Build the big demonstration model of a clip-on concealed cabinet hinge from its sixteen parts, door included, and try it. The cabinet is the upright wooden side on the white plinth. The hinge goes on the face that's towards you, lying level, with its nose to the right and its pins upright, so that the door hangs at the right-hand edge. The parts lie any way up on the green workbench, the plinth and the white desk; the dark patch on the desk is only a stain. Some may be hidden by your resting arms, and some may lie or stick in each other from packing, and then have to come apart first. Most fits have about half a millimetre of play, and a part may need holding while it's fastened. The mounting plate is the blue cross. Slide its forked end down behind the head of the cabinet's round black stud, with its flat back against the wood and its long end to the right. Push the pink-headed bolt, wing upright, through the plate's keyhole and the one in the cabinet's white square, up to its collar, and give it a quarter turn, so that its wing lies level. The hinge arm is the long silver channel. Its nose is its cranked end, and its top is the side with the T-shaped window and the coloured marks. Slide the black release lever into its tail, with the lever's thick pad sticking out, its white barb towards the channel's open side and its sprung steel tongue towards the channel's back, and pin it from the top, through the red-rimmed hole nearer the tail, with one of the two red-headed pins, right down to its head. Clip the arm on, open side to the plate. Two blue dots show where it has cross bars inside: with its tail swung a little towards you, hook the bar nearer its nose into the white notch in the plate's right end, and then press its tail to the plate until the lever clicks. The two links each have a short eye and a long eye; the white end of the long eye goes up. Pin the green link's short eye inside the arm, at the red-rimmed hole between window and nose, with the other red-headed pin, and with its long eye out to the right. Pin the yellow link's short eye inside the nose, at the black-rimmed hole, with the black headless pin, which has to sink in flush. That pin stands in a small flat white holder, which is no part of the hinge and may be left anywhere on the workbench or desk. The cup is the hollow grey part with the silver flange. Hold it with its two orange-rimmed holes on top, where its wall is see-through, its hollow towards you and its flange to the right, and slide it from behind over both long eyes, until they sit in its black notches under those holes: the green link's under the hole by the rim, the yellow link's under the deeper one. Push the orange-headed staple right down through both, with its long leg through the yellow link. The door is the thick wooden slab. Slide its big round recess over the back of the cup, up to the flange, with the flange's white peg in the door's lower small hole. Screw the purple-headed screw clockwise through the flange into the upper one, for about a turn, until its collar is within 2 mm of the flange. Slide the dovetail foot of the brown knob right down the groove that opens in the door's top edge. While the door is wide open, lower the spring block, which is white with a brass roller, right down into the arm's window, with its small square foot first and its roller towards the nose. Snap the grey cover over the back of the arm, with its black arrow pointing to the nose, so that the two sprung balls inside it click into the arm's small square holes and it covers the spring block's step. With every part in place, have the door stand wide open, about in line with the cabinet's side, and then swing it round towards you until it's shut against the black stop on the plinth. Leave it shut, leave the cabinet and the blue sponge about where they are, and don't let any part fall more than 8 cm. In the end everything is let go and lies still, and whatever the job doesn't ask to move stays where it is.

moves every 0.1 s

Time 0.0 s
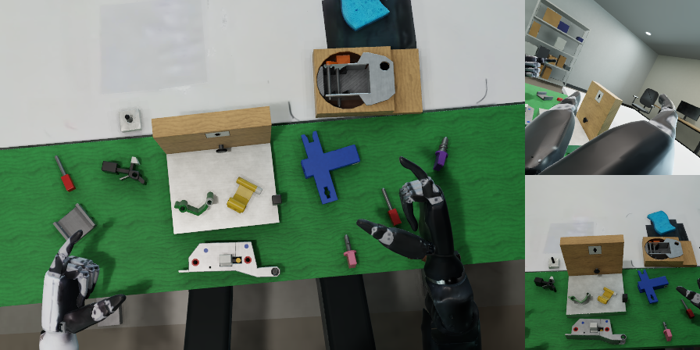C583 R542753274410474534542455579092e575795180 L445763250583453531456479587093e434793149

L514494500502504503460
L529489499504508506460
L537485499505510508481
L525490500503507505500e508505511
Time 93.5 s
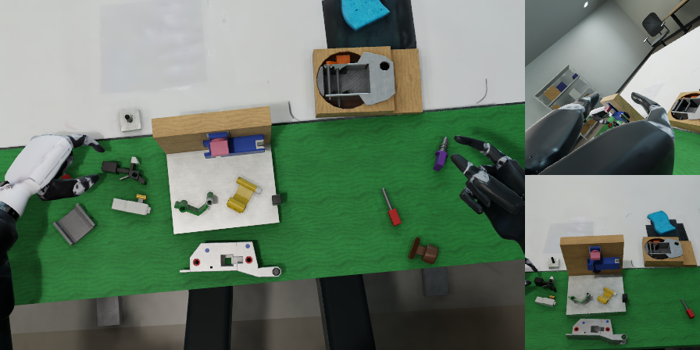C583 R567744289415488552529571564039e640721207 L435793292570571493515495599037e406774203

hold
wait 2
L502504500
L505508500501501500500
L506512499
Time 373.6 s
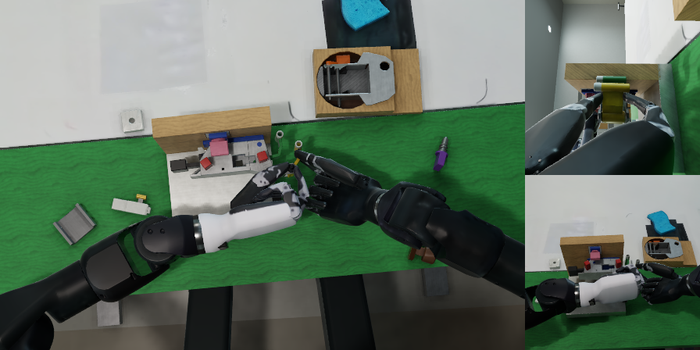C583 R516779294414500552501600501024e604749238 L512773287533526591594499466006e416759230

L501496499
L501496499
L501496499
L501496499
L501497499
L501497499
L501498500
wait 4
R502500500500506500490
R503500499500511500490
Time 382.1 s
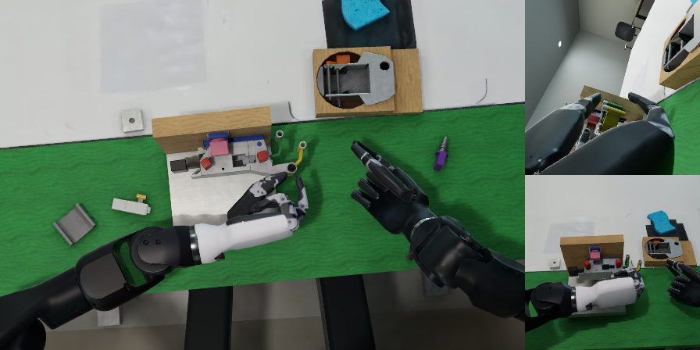C583 R539775296428492569518594530033e617752226 L511771283534525591594498465014e413759228

R540494507514501487500
R539492506514500487500
R539491505514500486500e519495480
R537492503513499485500e517497478
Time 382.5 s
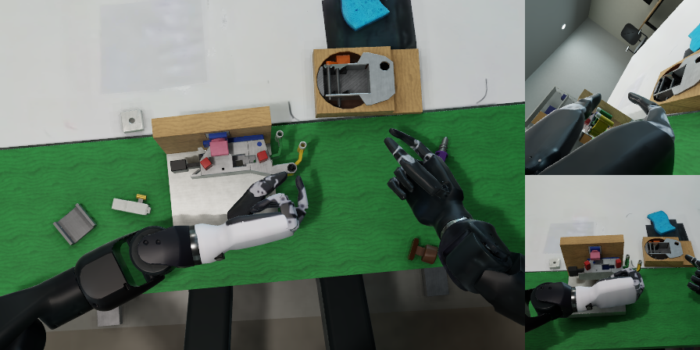C583 R551770299425490566533580549033e623748221 L511771283534525591594498465014e413759228

R535498499511499485500
R533502495510498484500
R533496497511498484500
R533494496510498484500
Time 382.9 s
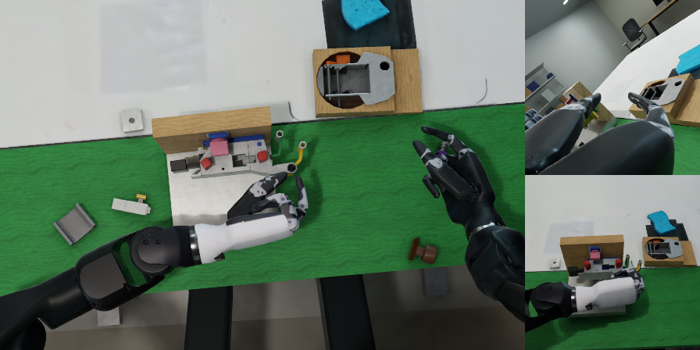C583 R562768298421496561545564562033e629744215 L511771283534525591594498465014e413759228

R531494496510498484500e516487482
R521496497506499489500e510493487
R518501495504498491500
R516501494504497489500
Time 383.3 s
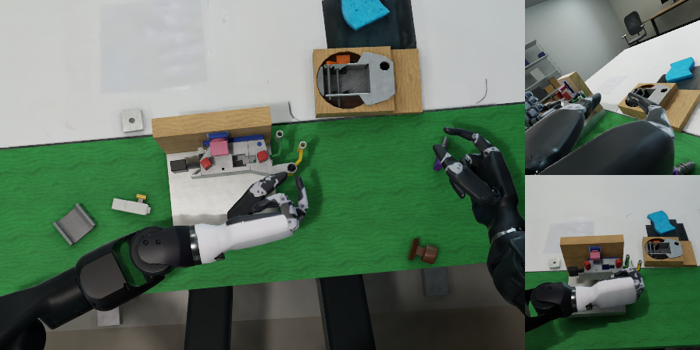C583 R568767296419503558552549570033e633741210 L511771283534525591594498465014e413759228

R518499495505498489500
R513498498503499493500
R510499497502499494500
R509499497503499494500
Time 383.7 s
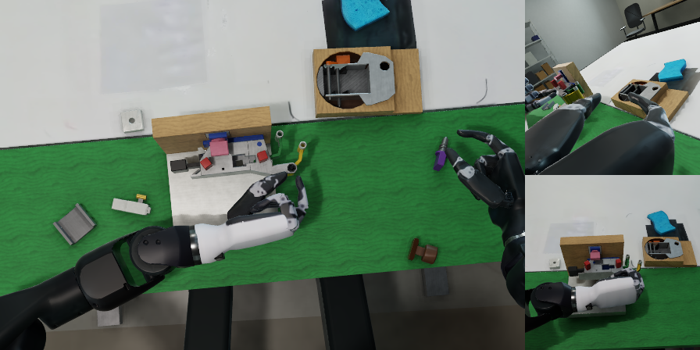C583 R572766295418508557555541573033e635737208 L511771283534525591594498465014e413759228

R510498497503498494500
R510499497503498494500
R510498497503499493500
R509499497502499494500
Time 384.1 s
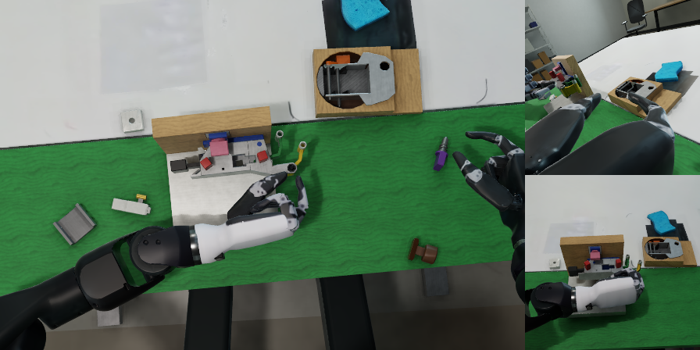C583 R575766294417513555556533576033e637735207 L511771283534525591594498465014e413759228

R506500498501499497500
R504500499
hold
hold
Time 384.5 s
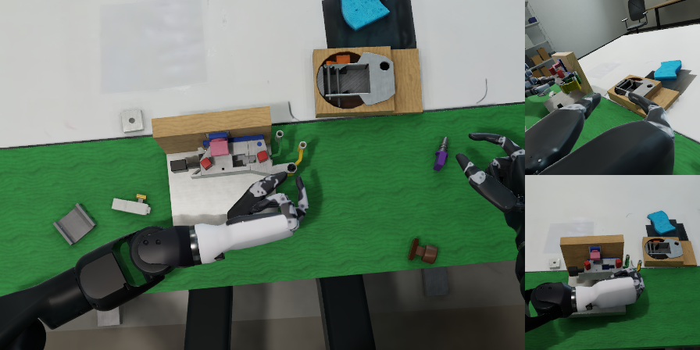C583 R576766294417514554556532577033e637734206 L511771283534525591594498465014e413758228

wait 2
L499491499497501501500
L499483498493502503500
L500473501490502505500
L501465506489502506500
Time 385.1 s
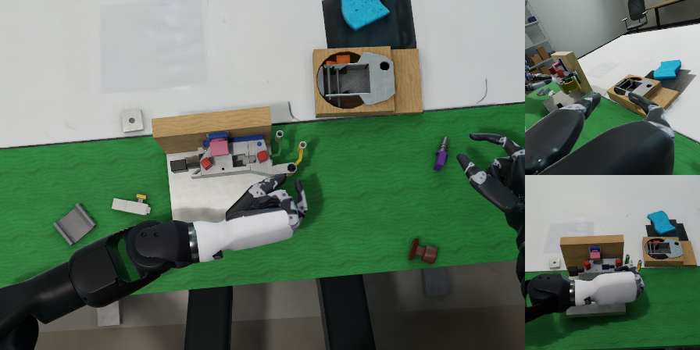C583 R576766294417514554556532577033e637734206 L511768282534540585593498464014e412752232

L503469507488502508500
L504474507489502508500e504446527
L505483507489501509500e508447525
L502490510489500511500
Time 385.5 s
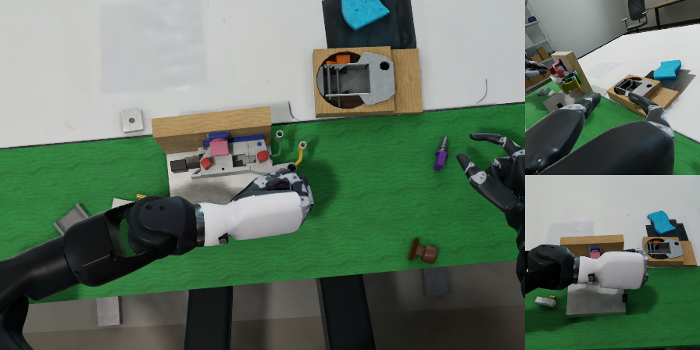C583 R576766294417514554556532577033e637734206 L512762283530560574593501462014e414736240

L503498511490499511483
L503502511492497509483
L505504508493498506500e514470513
L504504505496499503500e509472510
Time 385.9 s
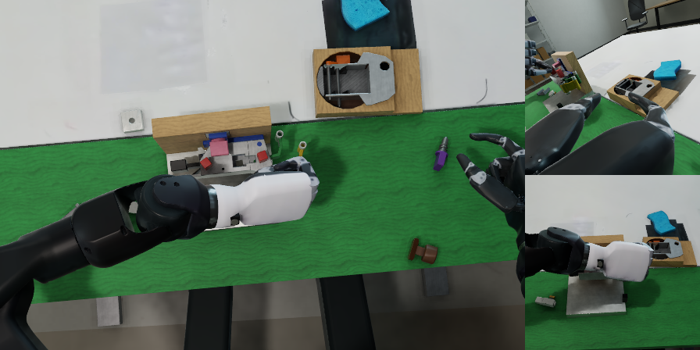C583 R576766294417514554556532577033e637734206 L513764286520572567593506465000e418727245

L501503506
L501503503500500501500
L502505501499500501500e505488504
L502506501e506484504
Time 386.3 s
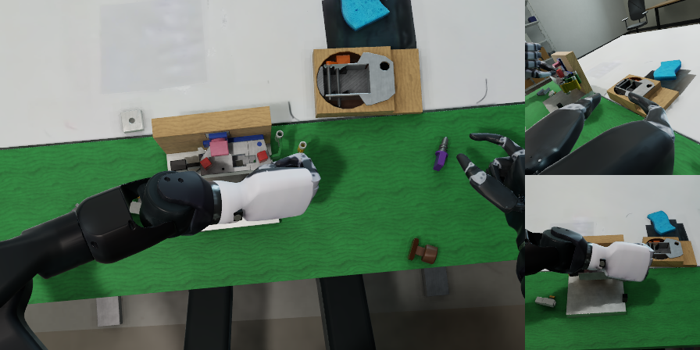C583 R576766294417514554556532577033e637734206 L513767287518573566593508465000e420723246

L501503501
hold
L502498501
L502498501
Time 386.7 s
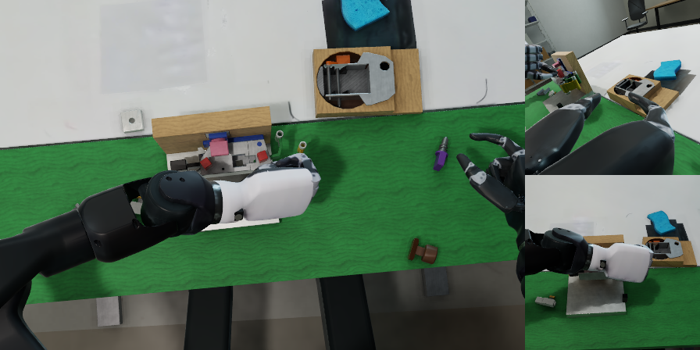C583 R576766294417514554556532577033e637734206 L513768288518573566593509465000e421720247

L502498500
L502497500
L502497500
L502497500
L502498500
L502498500
L501498500
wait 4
L501502500
L500506500
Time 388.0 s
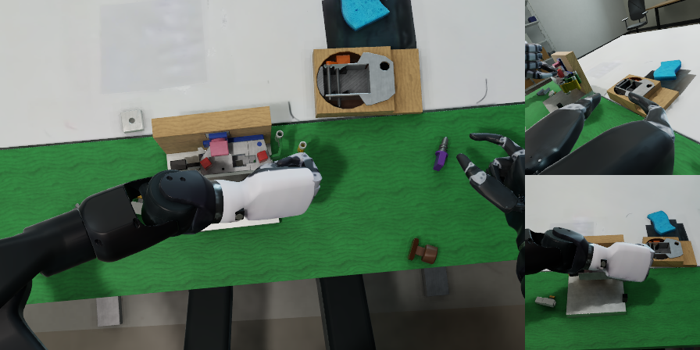C583 R576766294417514554556532577033e637734206 L513767288519572567593508465000e421720247

L500506500e504491502
L500508500e505488503
L499508501
L500504501
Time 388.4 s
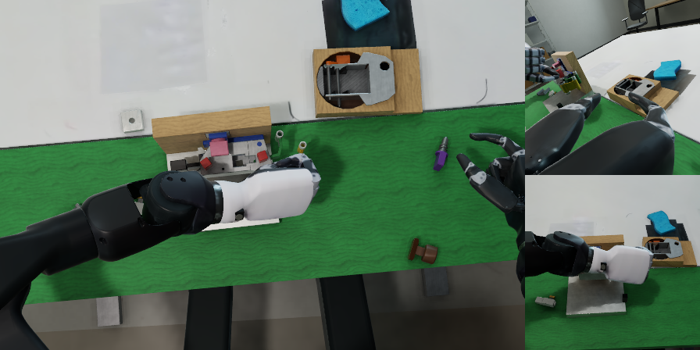C583 R576766294417514554556532577034e637734206 L513770288519573566593508465000e422718248

L500506500
L501507500e505496502
L500507500e505494502
L500508499
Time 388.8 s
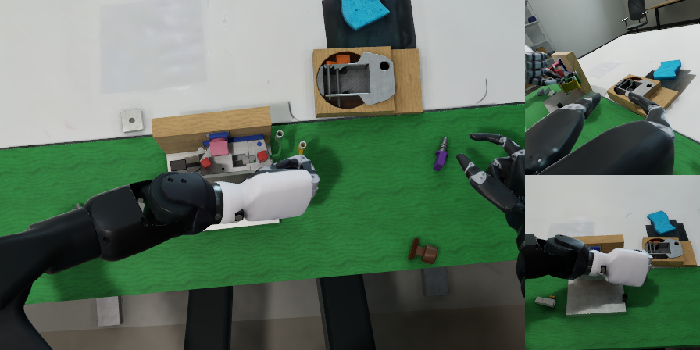C583 R576766294417514554556532577034e637734206 L513772288519573566593508465000e423717248

L501506500
L501505500
L500507500
L500509500
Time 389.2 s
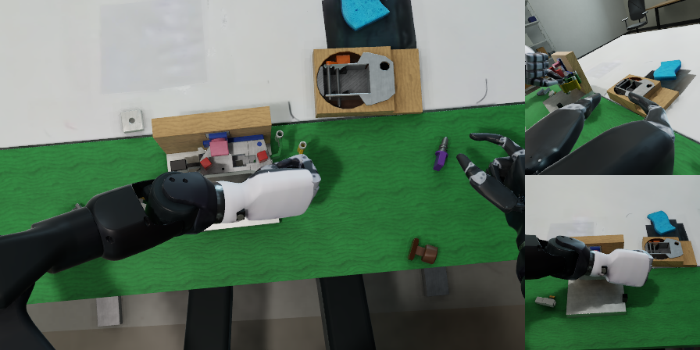C583 R576766294417514554556532577034e637734206 L513773288519572567593508465000e424717249

L500508499
L500505499
L499505499
L500505498
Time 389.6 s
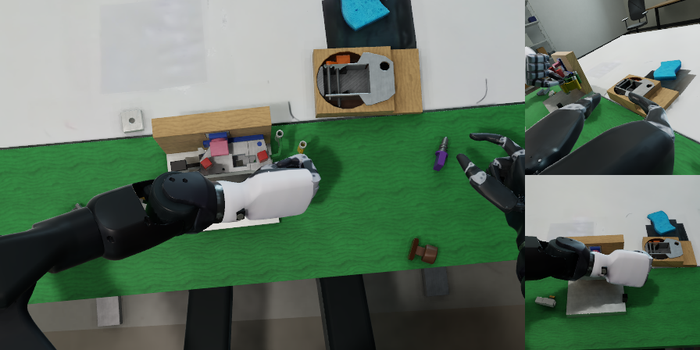C583 R576766294417514554556532577034e637734206 L513774288519572567593508465000e424718249

L499505499
L499505499
L499505498
L499505498
L499505498e502498501
L499505498e502498501
L499505498
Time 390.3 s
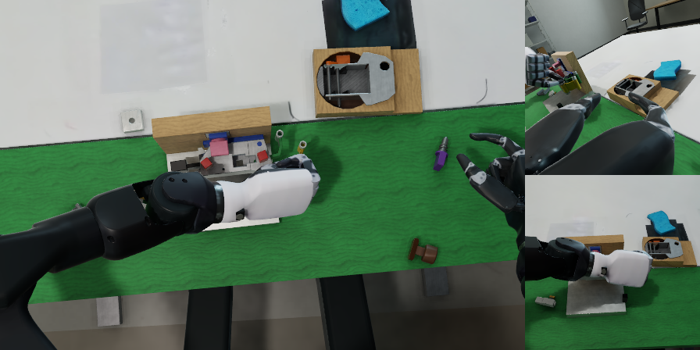C583 R576766294417514554556532577034e637734206 L513774289520571567593507465000e424718249

L500504498
L499505498
L499504498
L499504498
L499504498
L499504498
L499504498
L500504498
L500504498
L500491499
L501479500
L502471499
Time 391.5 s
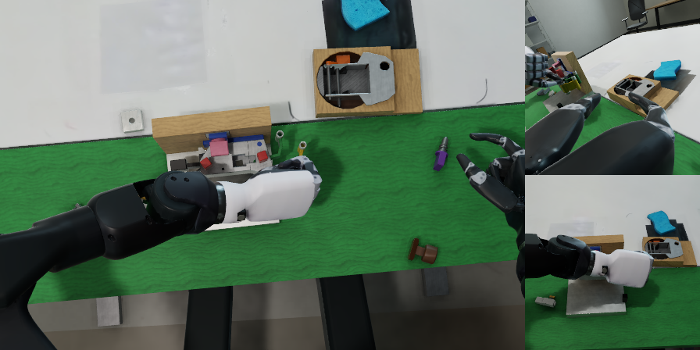C583 R576766294417514554556532577034e637734206 L514772287518574565593508464000e424715249

L505465500503500499500
L510467495507494496500
L515471489510487495500
L515475481508485493500
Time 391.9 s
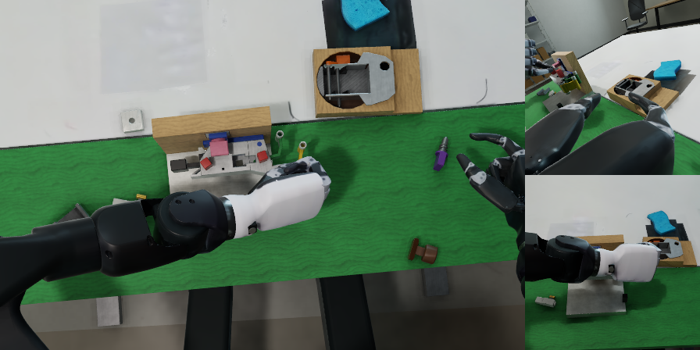C583 R576766294417514554556532577034e637734206 L516762286510567573597509478000e424711249

L514479478504485492500
L507481482501484492500
L502483485499483493500
L497486489497483494500e503529500
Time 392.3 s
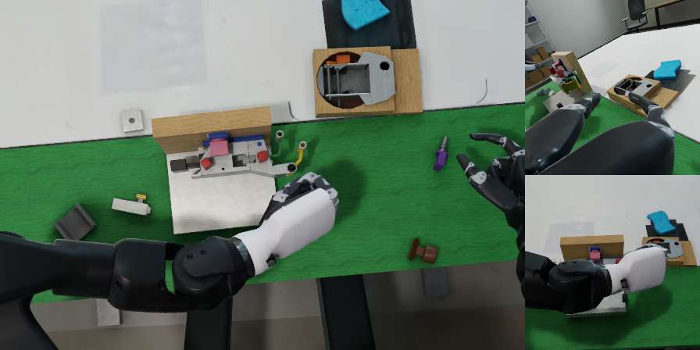C583 R576766294417514554556532577034e637734206 L516757281496566575600502503000e426715250

L495489491495483494500e503535500
L493494495493483493500
L492498498492483495500
L491500502492483497500e511523501
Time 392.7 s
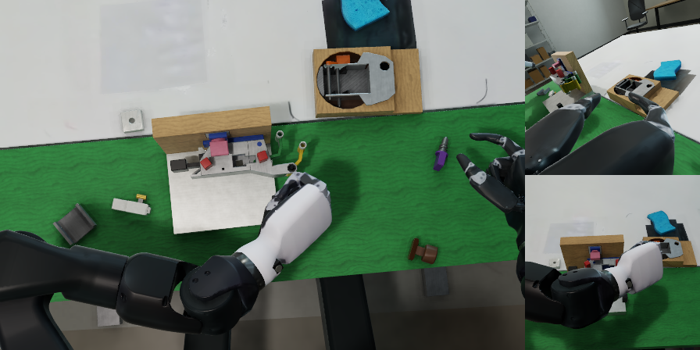C583 R576766294417514554556532577034e637734206 L512756280481573566596500528000e429724250

L492500504492484497500e512527500
L494504506490483497500
L493507510489483498500
L496506514490483498500e518515502
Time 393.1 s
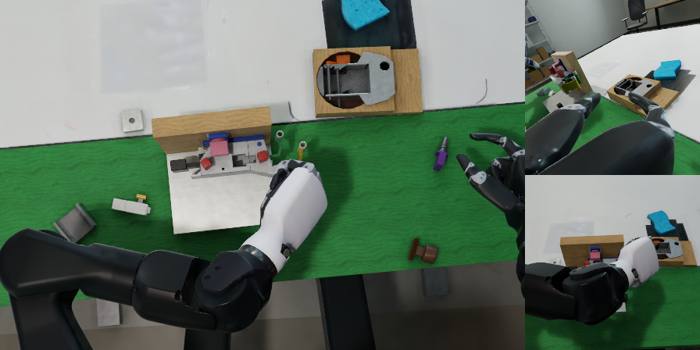C583 R576766294417514554556532577034e637734206 L508759282468581550588505548000e434730251

L497505517490483499500e519516502
L499507519488483498500
L500508520488484498500
L500506524488484498500
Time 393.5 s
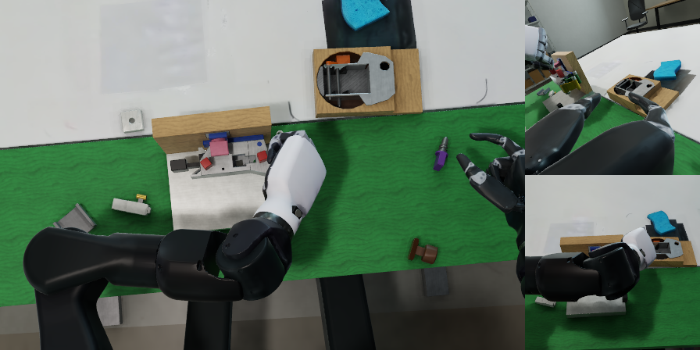C583 R576766294417514554556532577034e637734206 L507765289460587527576515564000e441734252

L501505525488484498500
L501499519494489498500
L502499516495491497500
L502502514494492496500
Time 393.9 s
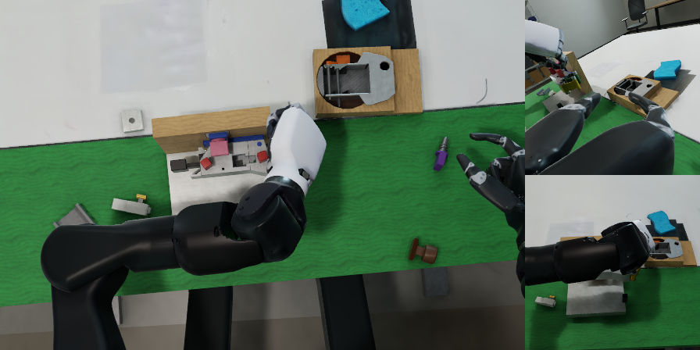C583 R576766294417514554556532577034e637734206 L507767295458590511566522572000e447733253

L502502516494491497500
L502501513495493497500
L503500510497496497500
L502500508499497498500
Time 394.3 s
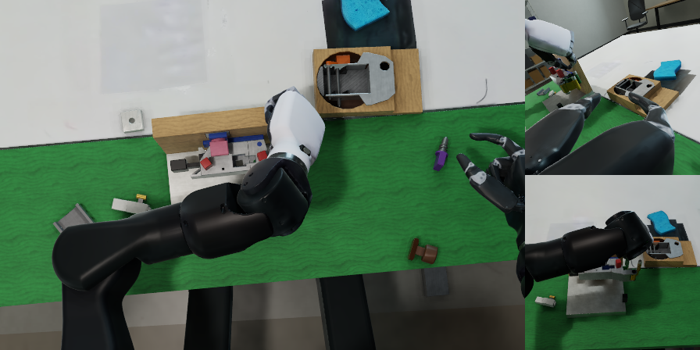C583 R576766294417514554556532577034e637734206 L507770299459591502561526575000e450733253

L501502506499497498500
L501503506499498498500
L501503506499498498500
L501501504
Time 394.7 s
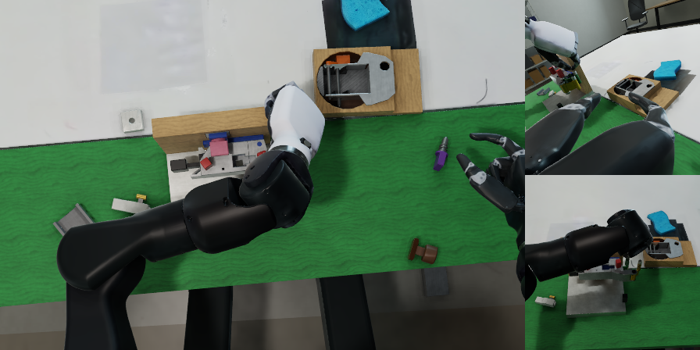C583 R576766294417514554556532577034e637734206 L508771300460591500560526576000e451733253

L501499502
L501498502e499495501
L500498502e498495501
L498497502
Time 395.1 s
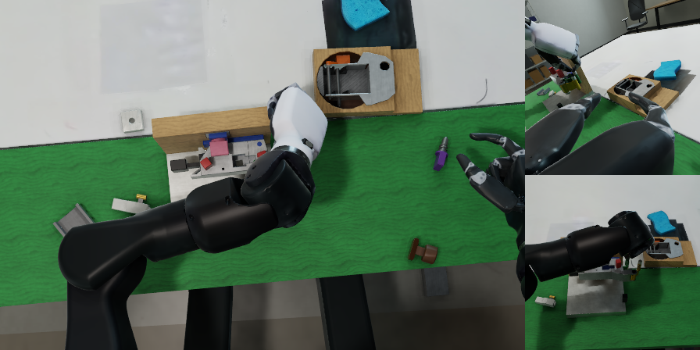C583 R576766294417514554556532577034e637734206 L509772300461592499560527575000e451733253

L498496503
L499496502
L500497502
L500497502
L500497502
L500496502
L499496502
L500497502
